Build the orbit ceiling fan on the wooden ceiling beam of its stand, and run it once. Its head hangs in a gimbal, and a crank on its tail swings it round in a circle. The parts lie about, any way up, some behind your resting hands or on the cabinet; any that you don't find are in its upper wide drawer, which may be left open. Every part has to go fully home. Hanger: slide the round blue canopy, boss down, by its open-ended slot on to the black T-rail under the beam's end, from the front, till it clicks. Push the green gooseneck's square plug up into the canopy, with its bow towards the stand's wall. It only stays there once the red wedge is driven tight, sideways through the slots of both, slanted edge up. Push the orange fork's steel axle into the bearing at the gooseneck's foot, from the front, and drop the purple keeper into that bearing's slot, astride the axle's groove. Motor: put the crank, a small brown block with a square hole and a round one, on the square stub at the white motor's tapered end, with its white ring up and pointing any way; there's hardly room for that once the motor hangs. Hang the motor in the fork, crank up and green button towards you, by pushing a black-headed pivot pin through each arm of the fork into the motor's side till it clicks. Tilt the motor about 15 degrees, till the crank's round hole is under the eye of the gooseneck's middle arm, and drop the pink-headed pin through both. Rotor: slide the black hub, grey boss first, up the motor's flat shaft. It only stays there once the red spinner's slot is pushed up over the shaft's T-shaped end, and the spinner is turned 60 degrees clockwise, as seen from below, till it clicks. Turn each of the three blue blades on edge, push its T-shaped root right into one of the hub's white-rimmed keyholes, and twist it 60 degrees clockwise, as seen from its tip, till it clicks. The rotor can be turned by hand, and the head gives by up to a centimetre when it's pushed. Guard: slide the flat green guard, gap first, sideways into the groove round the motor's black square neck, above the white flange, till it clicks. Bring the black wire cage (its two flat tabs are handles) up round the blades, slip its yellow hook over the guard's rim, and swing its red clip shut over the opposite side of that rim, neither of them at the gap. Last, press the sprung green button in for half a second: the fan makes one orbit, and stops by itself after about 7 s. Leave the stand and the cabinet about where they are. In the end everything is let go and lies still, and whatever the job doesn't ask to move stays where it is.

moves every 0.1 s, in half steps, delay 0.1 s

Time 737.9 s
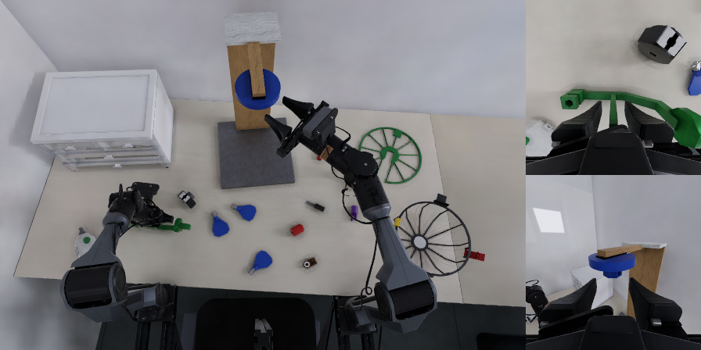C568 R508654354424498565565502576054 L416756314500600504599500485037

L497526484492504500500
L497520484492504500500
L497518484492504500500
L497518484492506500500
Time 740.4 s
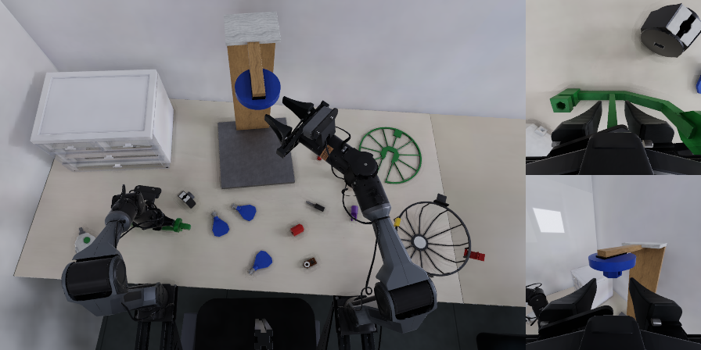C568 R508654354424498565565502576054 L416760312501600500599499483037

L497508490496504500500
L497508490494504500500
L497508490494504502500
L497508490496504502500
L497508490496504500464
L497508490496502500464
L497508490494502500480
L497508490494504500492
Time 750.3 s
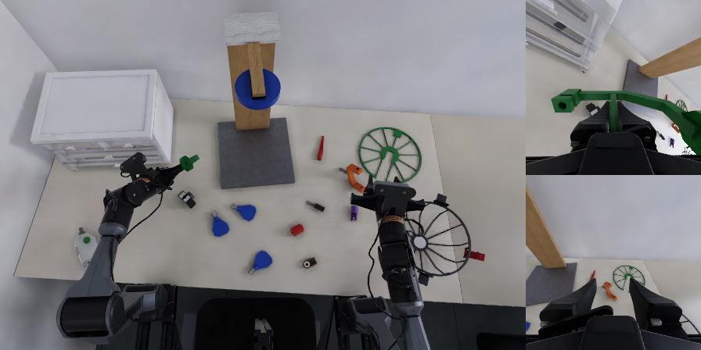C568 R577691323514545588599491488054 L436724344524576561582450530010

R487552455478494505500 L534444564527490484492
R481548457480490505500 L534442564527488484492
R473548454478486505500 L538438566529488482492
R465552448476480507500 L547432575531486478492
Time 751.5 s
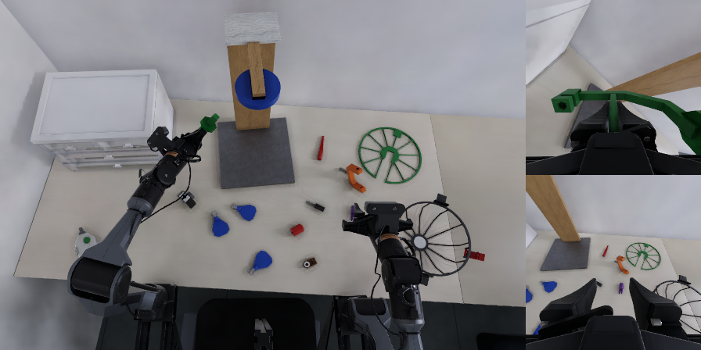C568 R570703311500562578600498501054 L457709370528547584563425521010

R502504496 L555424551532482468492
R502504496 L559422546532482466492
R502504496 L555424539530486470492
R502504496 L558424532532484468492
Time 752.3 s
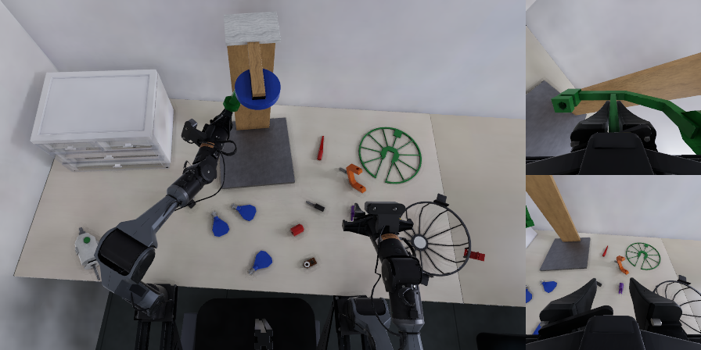C568 R570703311500562578600498501054 L478700382522520595535407511010

R502504496 L560448498527468458492
R500504496 L563460484525466456492
R500504496 L550468471520466461492
R500504496 L536472468518468467492
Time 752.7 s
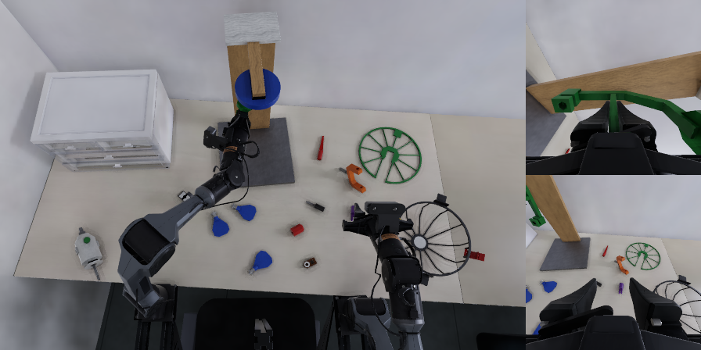C568 R570703311500562578600498501054 L489699381511509599518402507010

R500504496 L518470473514474475492
R500504496 L512466475513478477492
R500504496 L511464477513482479492
R500504496 L507464482511484483492
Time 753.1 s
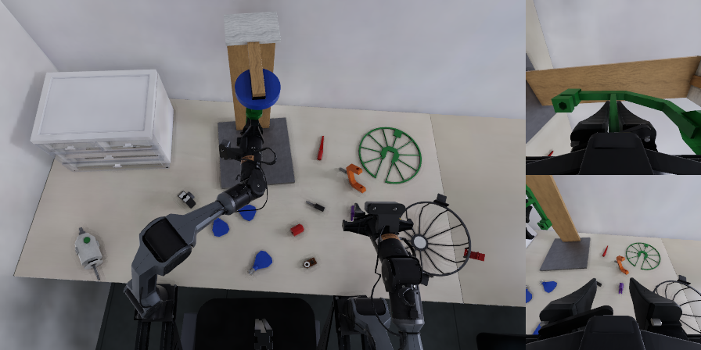C568 R570703311500562578600498501054 L494699378499504600507400504010

R500504496 L507460484509488485492
R500504496 L503456486509490487492
R500504496 L499456488509492491492
R500504496 L497454490510494493492
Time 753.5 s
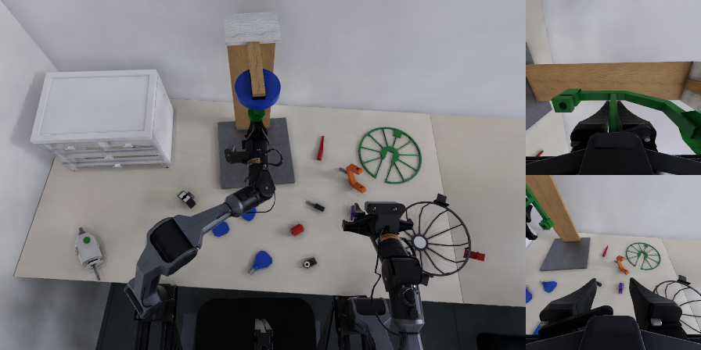C568 R570703311500562578600498501054 L496698376494503600501400503010

R500504496 L496454492508494496492
R500504496 L496452494508496498492
R500504496 L496456494508496498492
R500504496 L496462492508496498492
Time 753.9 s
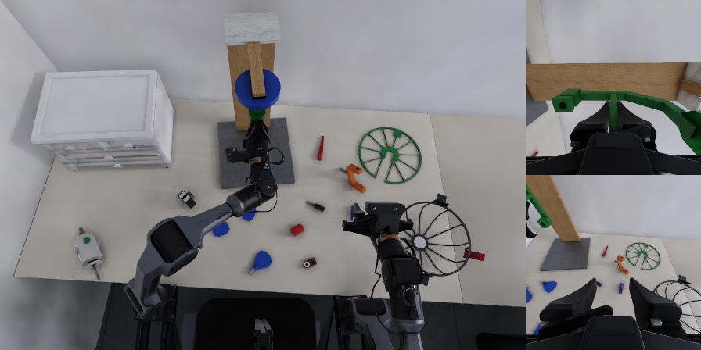C568 R570703311500562578600498501054 L497695376493502600501400502010

R500504496 L494464492506498496492
R500504496 L494466492506498496492
R500504496 L496466492508498496492
R500504496 L496464492508498496492
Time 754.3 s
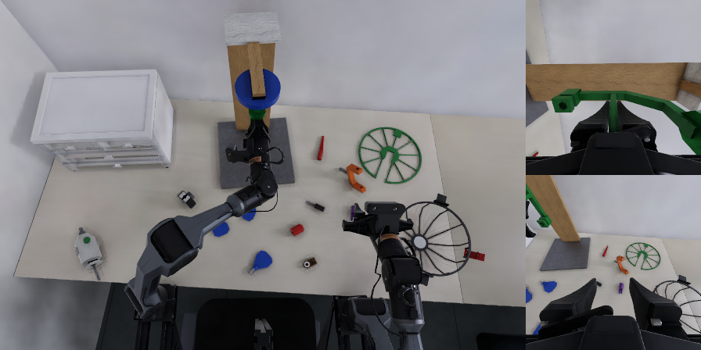C568 R570703311500562578600498501054 L497695376493503600501400503010

R500504496 L496464492508498496492
R500504496 L496464492508498496492
R500504496 L496464492508498496492
R500504496 L496464492508498496492
R500504496 L496468494508498498492
R500504496 L496474494506498498492
R500504496 L496482496
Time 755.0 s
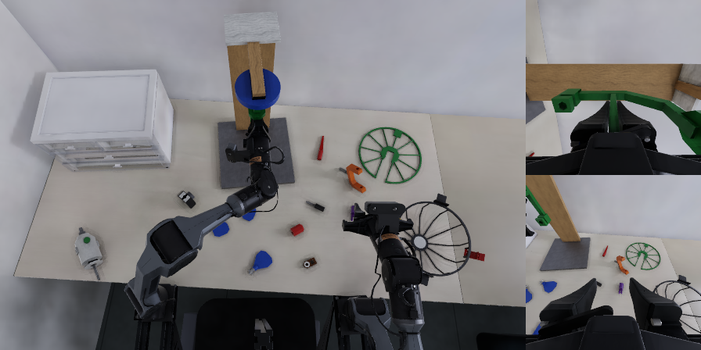C568 R570703311500562578600498501054 L496693375492501600499400501010

R500506496 L498488498
R500506496 L498488498
R500506496 L498488498
R502504496 L500490498
R500504496 L500490498
R500504498 L500490498
R500506498 L498490498
R500504498 L498490500
R500504498 L498490498
R500504498 L498490498
R500504498 L498490498
R500506498 L500480496
R500504498 L501470492502496502492
R500504498 L501474492
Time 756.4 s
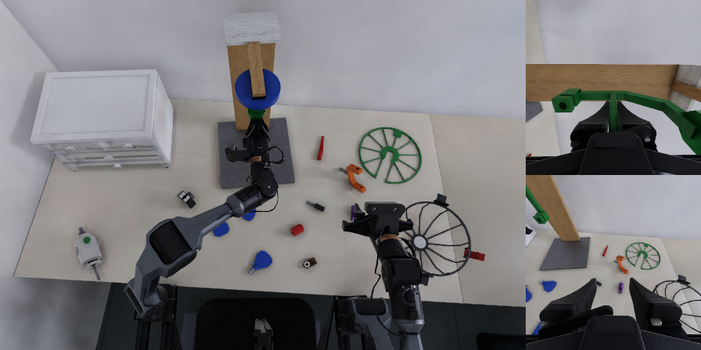C568 R570703311500562578600498501054 L496691375491500600499400500010

L500484494
L498494498
hold
hold
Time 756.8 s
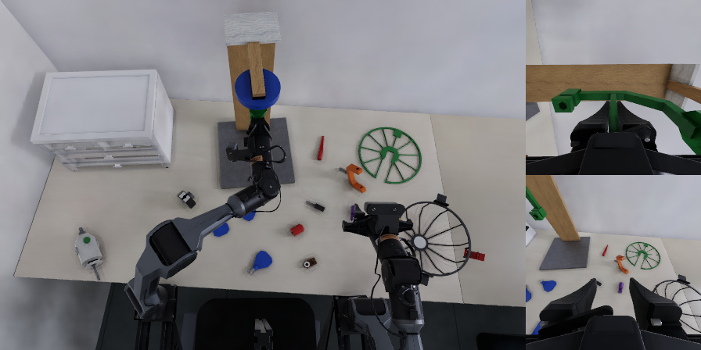C568 R570703311501562578600498501054 L497689374490499600500400499010

L498494500
L498490500
L500486500
L500486500
L498482502
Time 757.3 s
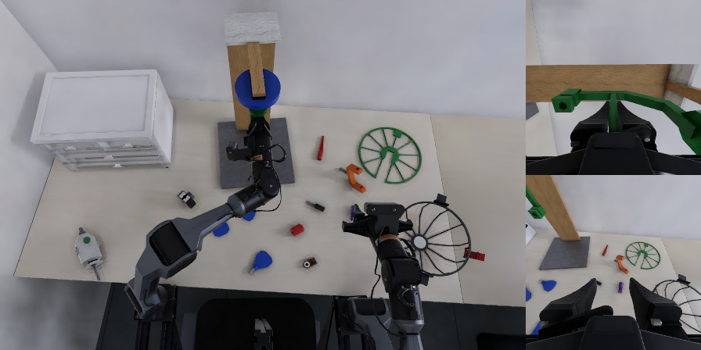C568 R570704311501563578600498501054 L497687374490499599500400499010

L496480502
L496484502
L498486502
L500490502
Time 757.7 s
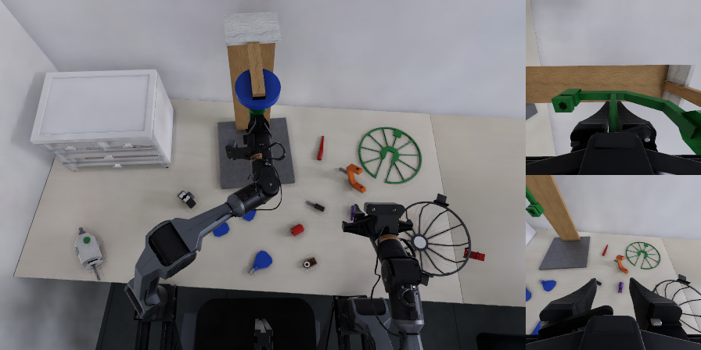C568 R570704311501563578600498501054 L496686374489499599501400500010

L500492502
L500494502
L502494502
L502494502
L502494502
L500494502
L502494502
L502494500
L502496500
L500496502
L500496502
L502496500
L502496500
L502496500
L500496502
L500496502
hold
L500488500
L500480500
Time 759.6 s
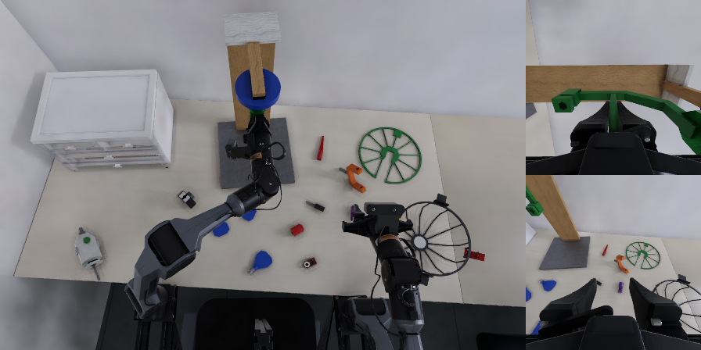C568 R570704311501563578600498501054 L496685374490499599500400499010

L500474500
L500474500502500500492
L500474500
L500476500
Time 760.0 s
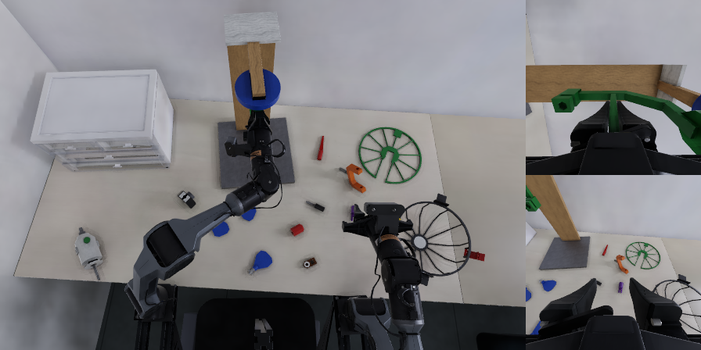C568 R570704311501563578600498501054 L497681374490499599500400499010

L500484500
L500490500
L500492500
L500490500
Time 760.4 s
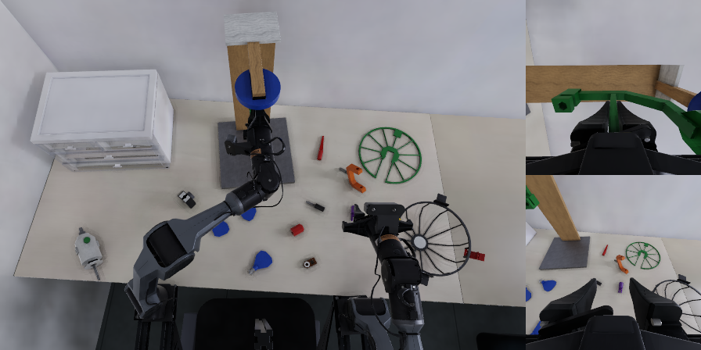C568 R570704311501563578600498501054 L496680374489499599500400499010

L500492500
L500492500
L500492500
L500492500
L500492500
L500492500
L500492500
L500494500
L500494500
L500494498
L500498500
L500502500
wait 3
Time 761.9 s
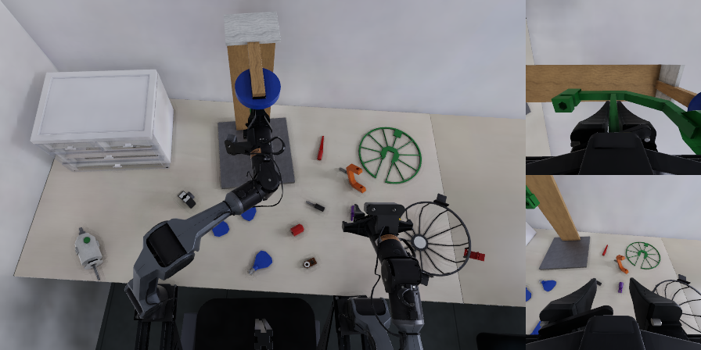C568 R570704311501563578600498501054 L497680375490499599500400499010

hold
hold
hold
hold
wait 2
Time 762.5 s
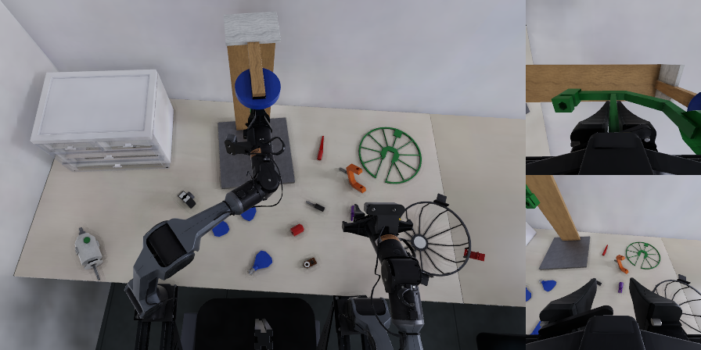C568 R570704311501563578600498501054 L497680375490499599500400499010

hold
R500504530496504502488
R500510558490508505488
R499508578488512507494
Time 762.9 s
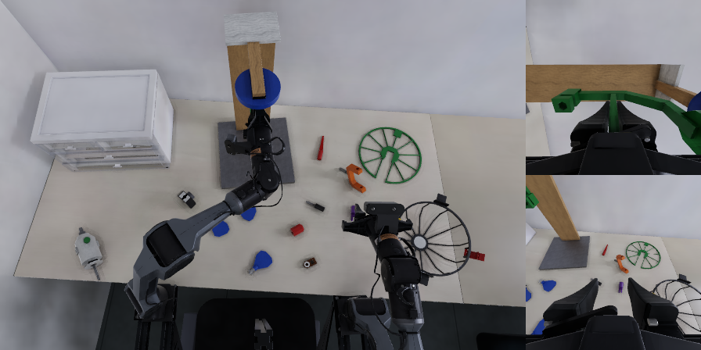C568 R570705313501565576600499499043 L497680375490499599500400499010

R496510588490512507500
R494514591490512507500
R491516587492512504500
R489522585492512504500
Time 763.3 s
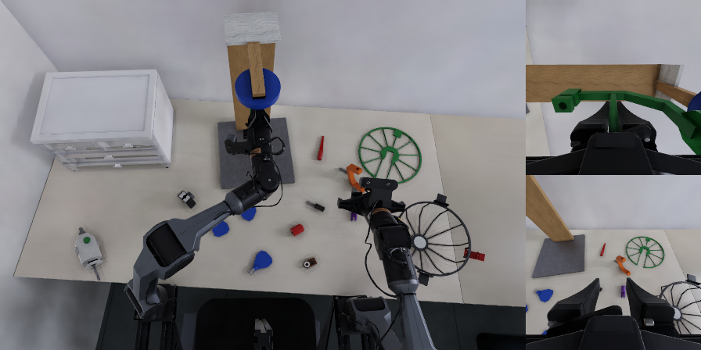C568 R570709325504571570600501493043 L497680375490499599500400499010

R487526585492510504500
R485528581494510504500
R483534579494508502500
R481540577496510502500
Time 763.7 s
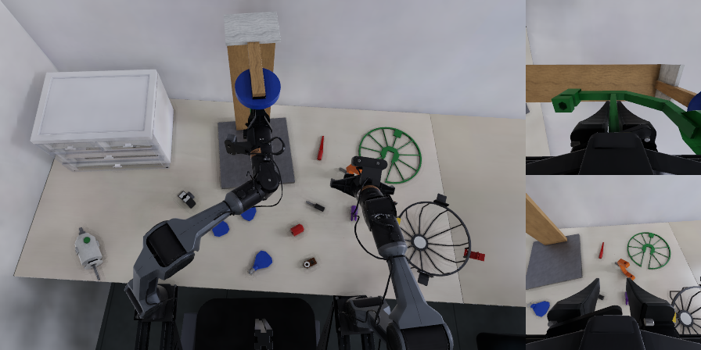C568 R567716339507577564599502486043 L497680375490499599500400499010

R481540575496508502500
R478544571496508502500
R476548570496506502500
R476548566496506502500
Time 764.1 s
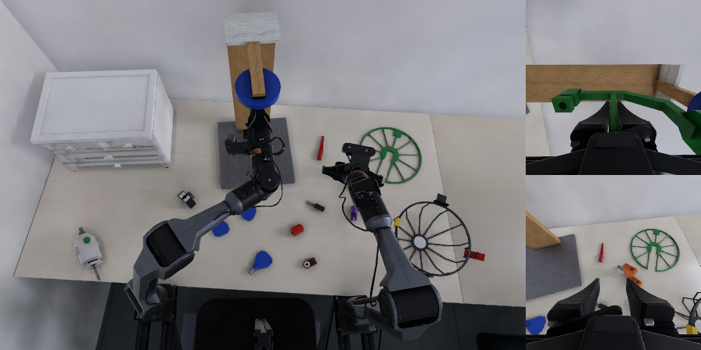C568 R564725349510580560598502481043 L497680375490499599500400499010

R474554564496506502500
R472556562496506502500
R474556558496506500500
R473560554498506500500
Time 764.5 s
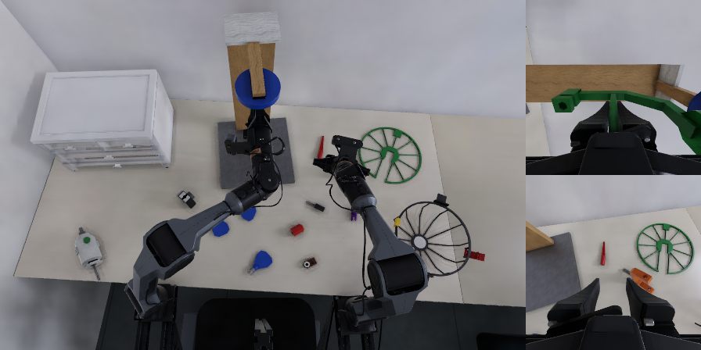C568 R561734357512582556598501478043 L497680375490499599500400499010

R473560550498506500500
R473558546498504502500
R480540535
R482532529
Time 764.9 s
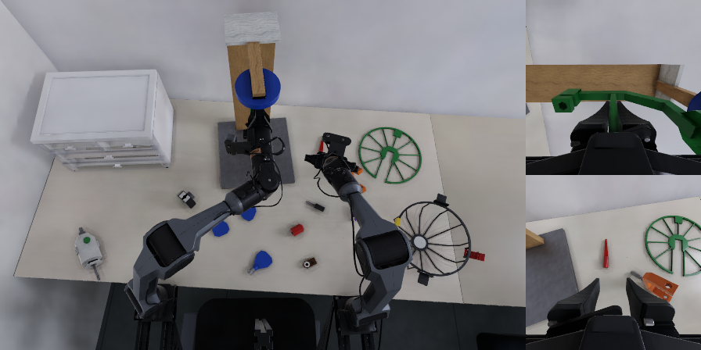C568 R557745363514584553597500475043 L497680375490499599500400499010

R484528527500502502500
R484528525
R485524521
R489520519
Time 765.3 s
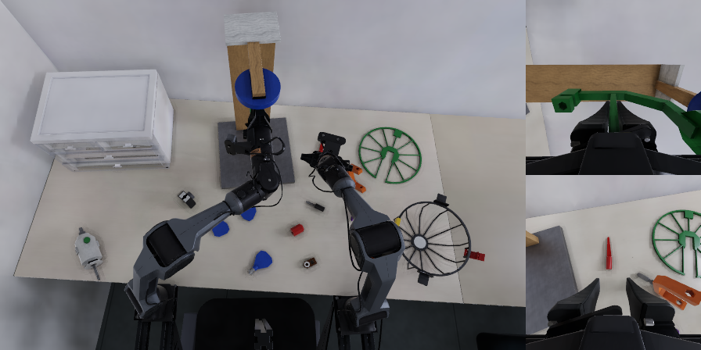C568 R555751366514585551596500474043 L497680375490499599500400499010

R489516519502500500500
R491514517
R491512517
R491512517500500500500
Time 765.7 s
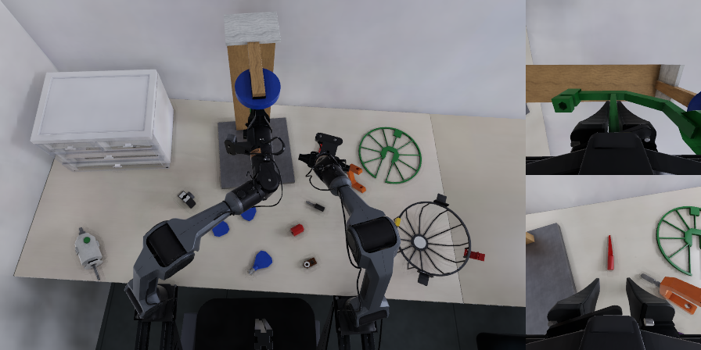C568 R554754367514585551596500473043 L497680375490499599500400499010

R491510517
R493506512
R494504506
R496502506
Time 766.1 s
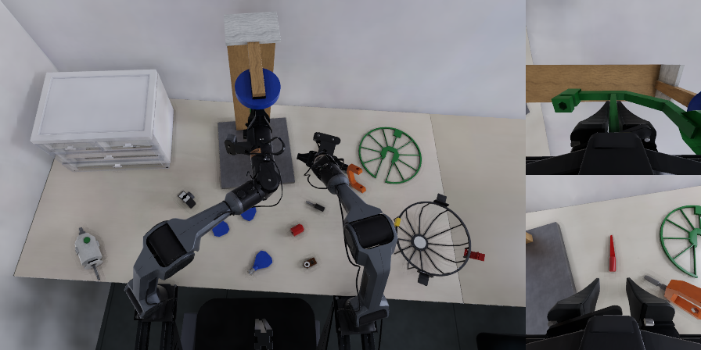C568 R553756368514585551596500474043 L497680375490499599500400499010

R498500506
R498500506
R498498506
R498498506
R498498506
R498498506
R498498506
R500500504
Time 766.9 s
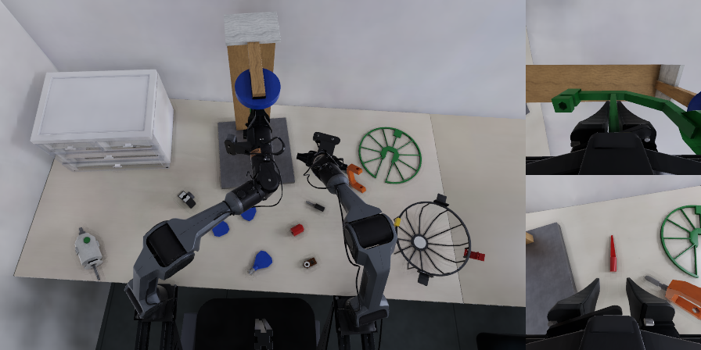C568 R553756369514585551596500473043 L497680375490499599500400499010

hold
hold
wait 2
R506518508
R511534517
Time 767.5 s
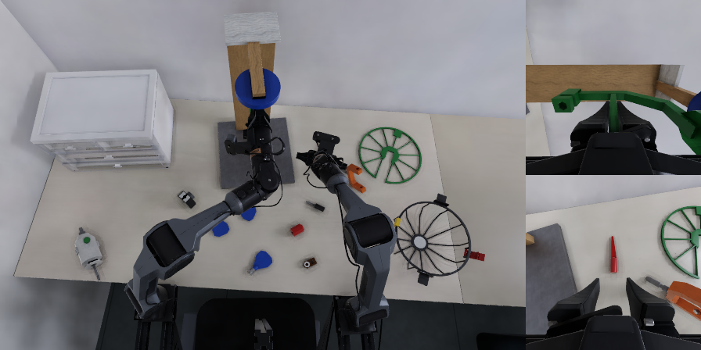C568 R553756369514585551596500473043 L497680375490499599500400499010

R509544523
R512538525
R509524521
R509516519
